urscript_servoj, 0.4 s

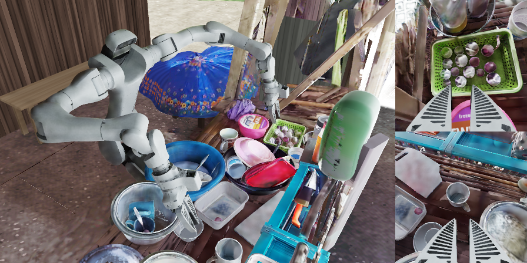R joints 42 -80 -109 -108 112 -66 -23, 413 -348 203, 41 8 -91, 31 -95 6, 27. L joints -49 77 133 -80 -93 62 1, 371 579 112, 25 13 -96, -1 -99 -13, 43. Base. Camera 804 -963 1080, -43 70 -56, 85 52 0
servoj([0.7278, -1.3976, -1.8966, -1.8888, 1.9493, -1.1492, -0.4027]) # right
rq_move(197) # right
servoj([-0.8488, 1.3422, 2.3147, -1.3954, -1.6155, 1.0893, 0.0258]) # left
rq_move(163) # left
set_base([0.000, 0.000, 0.0000])

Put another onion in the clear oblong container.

rq_move(196) # right
servoj([-0.7908, 1.3388, 2.3286, -1.3725, -1.6028, 1.0231, 0.0053]) # left
rq_move(159) # left
set_base([0.000, 0.000, -0.0004])
